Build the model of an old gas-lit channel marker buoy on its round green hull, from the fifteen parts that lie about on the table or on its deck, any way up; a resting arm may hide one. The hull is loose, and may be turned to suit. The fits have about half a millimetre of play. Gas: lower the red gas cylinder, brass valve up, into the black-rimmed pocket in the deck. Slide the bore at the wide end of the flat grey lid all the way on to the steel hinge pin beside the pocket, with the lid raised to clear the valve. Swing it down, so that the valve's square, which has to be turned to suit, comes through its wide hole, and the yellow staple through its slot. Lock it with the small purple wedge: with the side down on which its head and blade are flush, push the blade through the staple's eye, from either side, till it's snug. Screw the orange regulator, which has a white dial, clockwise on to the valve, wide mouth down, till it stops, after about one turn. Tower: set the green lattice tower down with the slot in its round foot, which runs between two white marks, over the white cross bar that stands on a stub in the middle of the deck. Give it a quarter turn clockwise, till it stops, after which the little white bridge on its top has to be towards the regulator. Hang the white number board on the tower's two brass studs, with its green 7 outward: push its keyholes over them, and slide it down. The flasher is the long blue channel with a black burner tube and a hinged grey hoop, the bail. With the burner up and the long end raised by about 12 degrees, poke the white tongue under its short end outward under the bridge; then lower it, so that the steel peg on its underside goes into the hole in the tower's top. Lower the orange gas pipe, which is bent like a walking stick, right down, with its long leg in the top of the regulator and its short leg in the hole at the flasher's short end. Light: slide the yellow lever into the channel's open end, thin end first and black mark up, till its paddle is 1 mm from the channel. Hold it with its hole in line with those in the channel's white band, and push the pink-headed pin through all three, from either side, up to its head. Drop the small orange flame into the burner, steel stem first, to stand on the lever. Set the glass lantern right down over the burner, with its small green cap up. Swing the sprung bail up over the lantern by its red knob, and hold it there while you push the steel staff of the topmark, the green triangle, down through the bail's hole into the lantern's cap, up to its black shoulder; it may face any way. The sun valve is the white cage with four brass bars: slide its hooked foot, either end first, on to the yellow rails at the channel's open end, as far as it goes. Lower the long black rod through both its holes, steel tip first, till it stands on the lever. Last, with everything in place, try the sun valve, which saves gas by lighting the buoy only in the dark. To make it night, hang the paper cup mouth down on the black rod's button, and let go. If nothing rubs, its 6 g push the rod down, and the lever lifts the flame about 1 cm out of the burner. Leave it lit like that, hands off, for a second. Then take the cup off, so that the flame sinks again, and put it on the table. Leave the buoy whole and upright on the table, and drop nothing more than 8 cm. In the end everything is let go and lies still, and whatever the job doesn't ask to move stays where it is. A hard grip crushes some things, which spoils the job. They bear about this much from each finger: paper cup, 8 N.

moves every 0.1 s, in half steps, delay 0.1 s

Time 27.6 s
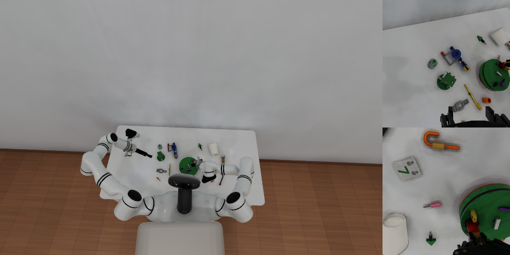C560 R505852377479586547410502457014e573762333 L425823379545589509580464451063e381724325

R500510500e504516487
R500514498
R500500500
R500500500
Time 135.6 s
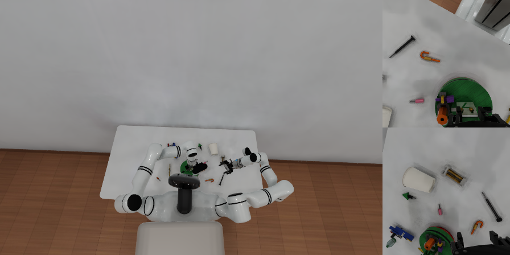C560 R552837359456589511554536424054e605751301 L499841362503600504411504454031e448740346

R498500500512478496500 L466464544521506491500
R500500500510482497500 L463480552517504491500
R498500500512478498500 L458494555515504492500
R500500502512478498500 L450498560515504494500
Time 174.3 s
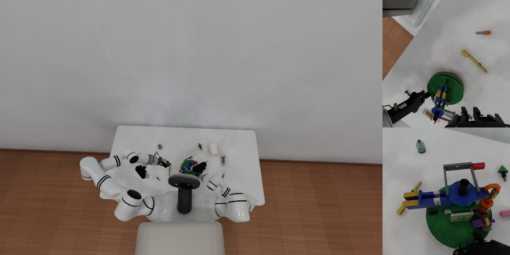C560 R509857357476587543587499550000e571789290 L461824364551584518435524572015e378731321

R496500503 L438514491488490504500
Re510494515 L427520489484488504500
Re513492518 L452512493490490502500
R503500504 L469522495490492503500
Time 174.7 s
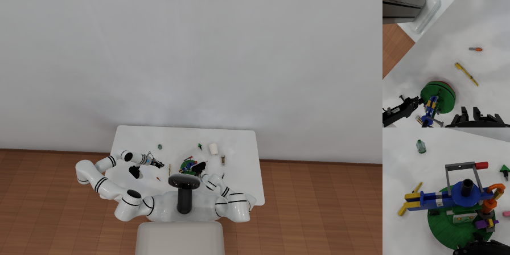C560 R508858357476587543587500549000e571789291 L450826362549586514431528566015e376731317

L477530495492494503500
L483530494492494503500
L487524494492494501500
Re512492514 L490518498494496501500
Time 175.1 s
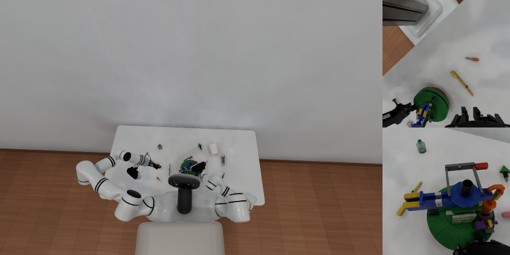C560 R508858357476587543587500550000e572789292 L445831362546588512427530561015e375733317

Re513492516 L491516495
R503500504 L493516495496498501500
L493516495
L493514495496498501500
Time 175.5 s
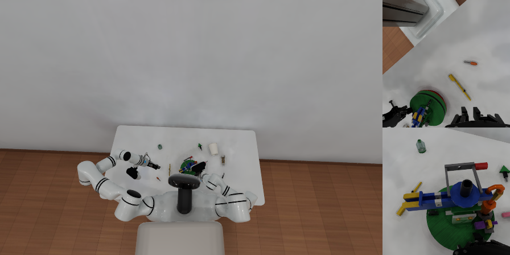C560 R508858358476587543587499550000e573788294 L443834362545589510426531559015e376734317

L491514495496496501500
L495508497
Re510494511 L499504496
Re507494509
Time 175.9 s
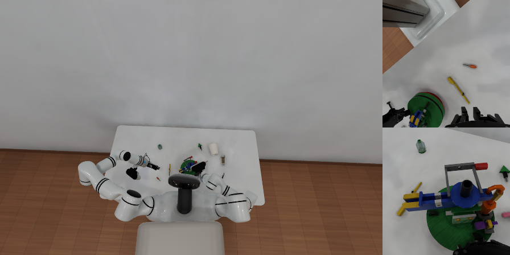C560 R508858357476587543587500550000e573788294 L442836361545589509425532557015e376735317

hold
hold
hold
hold
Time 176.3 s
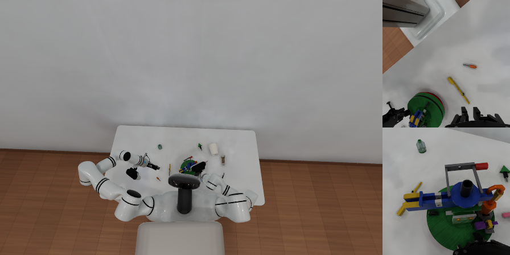C560 R508858358476587543587499550000e574788295 L442836361545589509424532557015e376735317

hold
R500500502
R499500504
R497500505
